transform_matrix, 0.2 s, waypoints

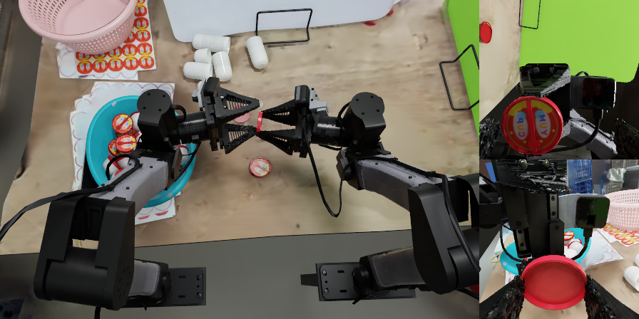R 302 -12 193, 16 99 -4, 97 -17 -16, 48. L 308 14 210, 15 -99 -3, 14 -1 99, 93. Camera 14 44 815, 33 0 -94, -3 -100 -1
right matrix: 0.167 0.972 0.163 0.302 0.015 -0.168 0.986 -0.012 0.986 -0.162 -0.043 0.193; gripper: 0.048
left matrix: 0.978 0.142 0.153 0.308 0.156 -0.008 -0.988 0.014 -0.139 0.990 -0.030 0.210; gripper: 0.093

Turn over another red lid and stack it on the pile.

right matrix: 0.125 0.978 0.165 0.307 0.008 -0.167 0.986 -0.008 0.992 -0.122 -0.029 0.203; gripper: 0.037
left matrix: 0.979 0.128 0.157 0.308 0.159 0.001 -0.987 0.013 -0.126 0.992 -0.019 0.205; gripper: 0.094
